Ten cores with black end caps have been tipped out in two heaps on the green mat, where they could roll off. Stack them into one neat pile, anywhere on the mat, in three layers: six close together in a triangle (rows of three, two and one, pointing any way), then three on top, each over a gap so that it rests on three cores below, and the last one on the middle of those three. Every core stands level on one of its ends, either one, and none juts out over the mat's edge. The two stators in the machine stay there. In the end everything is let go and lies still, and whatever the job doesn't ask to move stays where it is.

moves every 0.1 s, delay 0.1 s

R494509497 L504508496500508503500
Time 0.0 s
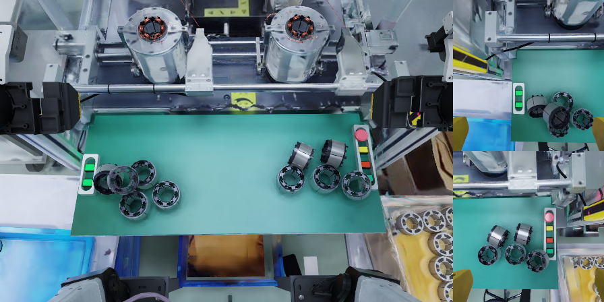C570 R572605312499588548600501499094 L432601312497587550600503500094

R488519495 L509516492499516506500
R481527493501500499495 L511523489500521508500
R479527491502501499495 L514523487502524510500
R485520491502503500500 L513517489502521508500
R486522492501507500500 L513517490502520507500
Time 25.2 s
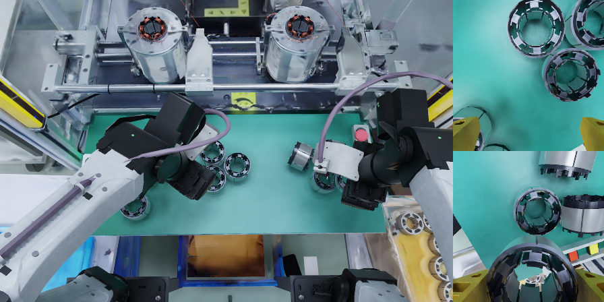C570 R562653298494599515531487594059 L481656306512597521579503439076

R468494500503512507490 L492484505502506498500
R463499498502512507490 L490486505501506498500
R456503495502512508490 L486486506500505499500
R455508492500514508490 L486487506499506499500
R457510491499516508490 L486488507499506499500
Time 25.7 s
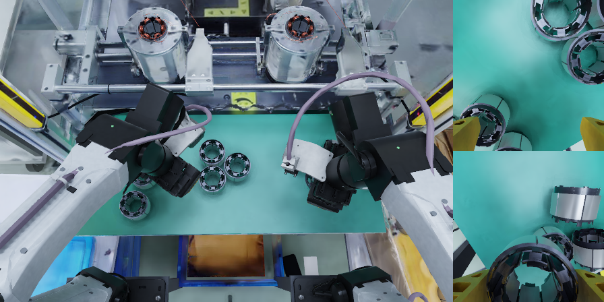C570 R545653296489598517540488591059 L473655307509598518578504438076

R463509493499515507490 L488490506499506499500
R464512493498516506490 L487493506498507500500
R463515492498517506490 L486495506497507501500
R473513493497515504490 L491495506498506500500
R476513493497516503490 L490495505498506500500
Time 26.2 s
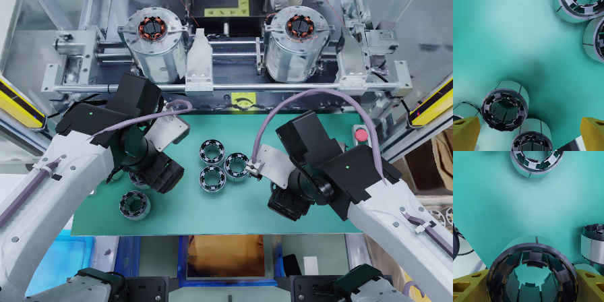C570 R529658293483597518552493585059 L466655308507599514576504435076

R473513495498516504490 L488495505497506501500
R469514495499516505490 L485496506496505502500
R471513495499518505490 L485497507496506502500
R474512497500518505490 L485498506497506503500
R477511498501519505490 L485500505497506503500
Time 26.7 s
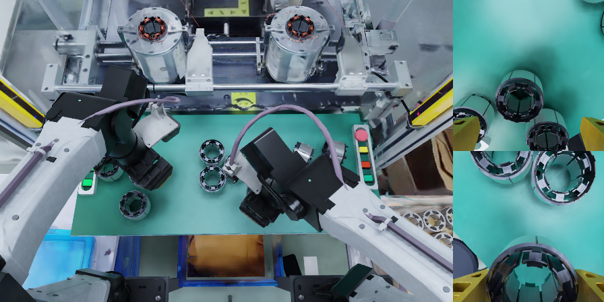C570 R517662292479596521564497577059 L460656309504600507574502433076

R481511499501518504490 L488503503496506503500
R484510500501517504490 L490505503496505503500
R489508501501514503490 L494503503497505502500
R493508502501512502490 L496502502499504501500
R495509503501509501490 L498503502
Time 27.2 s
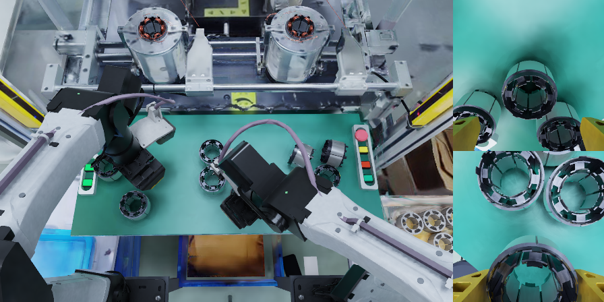C570 R511666292477594525576501565059 L456659309500600502571501430076

R495510503501508501490 L498505500
R497508502501506500490 L498505499
R497507502501504500490 L498508496
R497507503502503499490 L498509496498501500500
R497509504 L498511496497501500500
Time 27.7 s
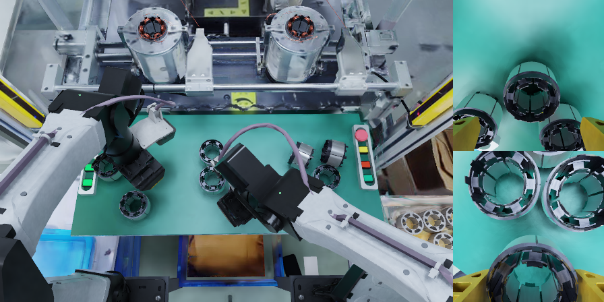C570 R510668293478594526579502561059 L456660309500600502571502429076

R499508503 L498509496
R499505501 L499507496
R499502501 L499504497
R499501502 L499503498
R499501501 L499503498
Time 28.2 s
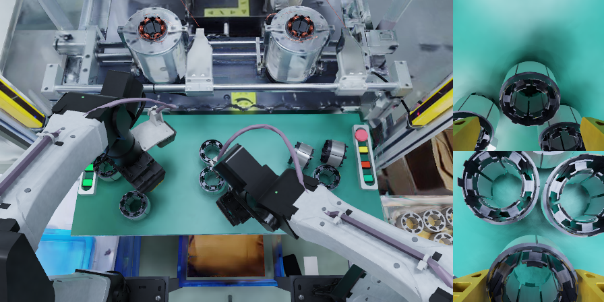C570 R510670293478594526579501561059 L456662308500600501571501429076

R499501501 L499503498
L499503498
L499502499
hold
hold
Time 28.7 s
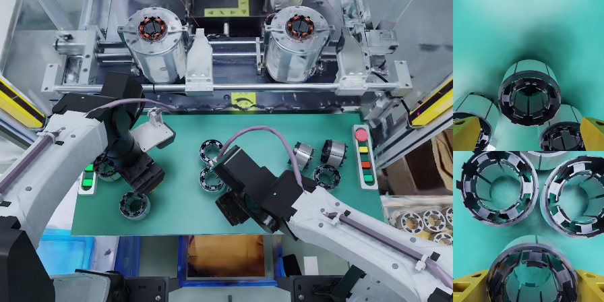C570 R510670294479594528580500560059 L456663308500600500570500429076

hold
hold
R499504503 L501507501
R499508505499500501490 L501515502501501499500
R500510506 L501521500
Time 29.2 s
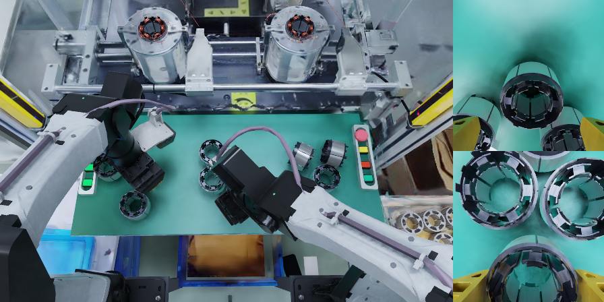C570 R509671295479593529580500560059 L456665309500600502570501428076

R500510505 L501522497
R500508504 L501518497
R500506503 L501515497
R501503501 L501510499
L501506499
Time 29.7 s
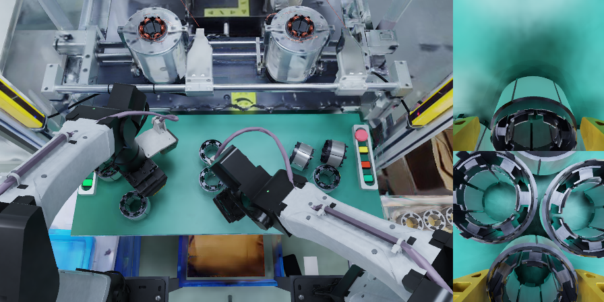C570 R508674296480594528581500559059 L456672309500600501569501428076

R500500500 L501500501501500500500
R499500499500497501490 L501495503
R499500499500497501518 L501494503502500500460
R499500499499497500518 L501494503502500500460
R499499499499497500516 L501494503502500500460
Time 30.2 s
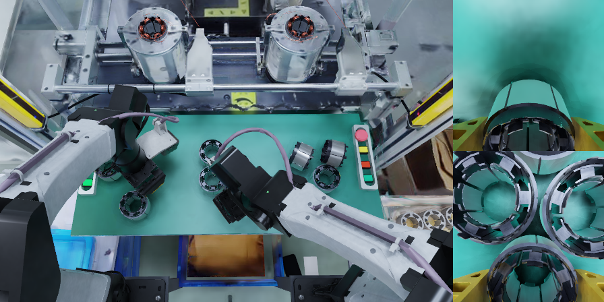C570 R508675296479593529581500559075 L456673309501600501569500428060

L501495503502500500460
L501495503502500500460
L501495503
R495481502501498503500 L502482507504500499490
R492463506503499505500 L502468512506500499490
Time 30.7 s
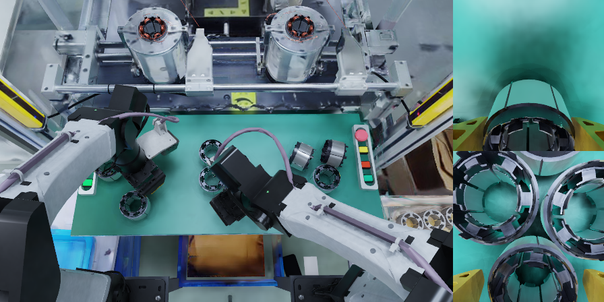C570 R509675295481594527580499561076 L456673308500600501569500428060

R498449508504504506500 L505453511507500499490
R505442509503508507500 L508444511508500499490
R521455509502510505500 L517451500507498498490
R529467511501510504500 L526461493506497498490
R534474510500509503500 L532467486504495498490
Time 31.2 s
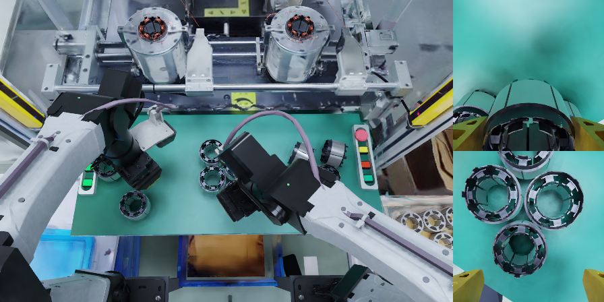C570 R516660296482594529584500554076 L459657306500600503569503427060

R534479509500507503500 L535476483503493497490
R533481510502506503500 L536482482504491497490
R530484509502505502500 L534487481503491497490
R531488507500505501500 L533494476501490498490
R534491507499506501500 L532500473499489498490
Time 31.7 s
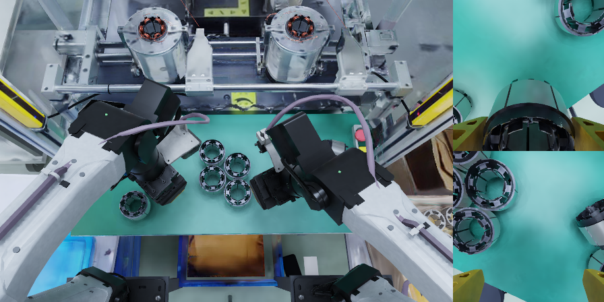C570 R532656299486595529590500543076 L472651298502600506571503429060

R525491506500504501500 L524503476498490499490
R524491506501504501500 L521507476497489500490
R527492506500506501500 L523510475497489500490
R531493507499508501500 L525513474496489500490
R529494508499508500500 L526515478497488500490
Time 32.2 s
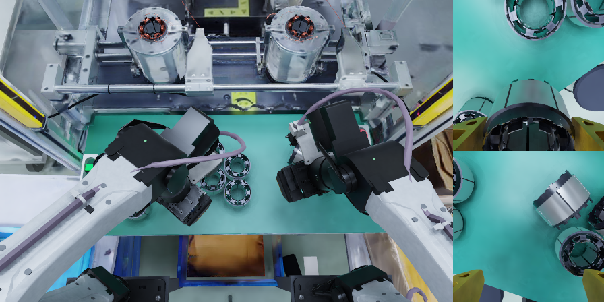C570 R544656300491596526594500533076 L481653289501600503575501434060

R525495509499508500500 L524518485497487500490
R524497508498508500500 L522522488497488501490
R522502506496509500500 L516524493497488502490
R519505505496509500500 L513522496497489501490
R512503504498506501500 L507516497497492501490
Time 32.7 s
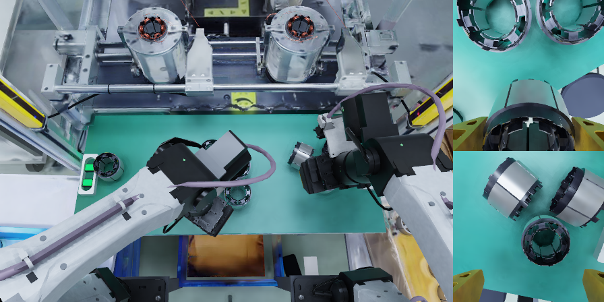C570 R556657302496598522598499519076 L490661286500600502583501444060

R508504504499505501500 L505514497498494501490
R505506504499504501500 L505514498498496500490
R504509503499504500500 L505514498498497501490
R503508501499504500500 L503512496497497501490
R503509499498503500500 L502510497498498501490
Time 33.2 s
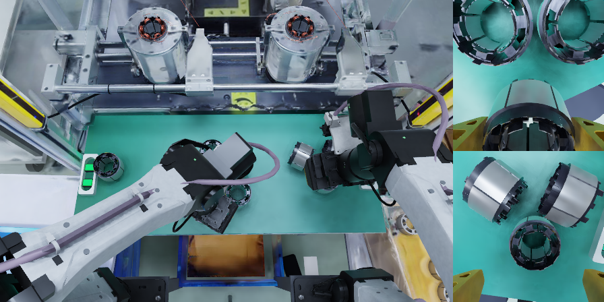C570 R558659303497598522599499516076 L492664287500600501585501448060

R503513497497503501500 L503510497
R503515496497503501500 L503511498
R502515495497503500500 L503512498
R502512495498503500500 L502510497
R502509496498503500500 L501508496
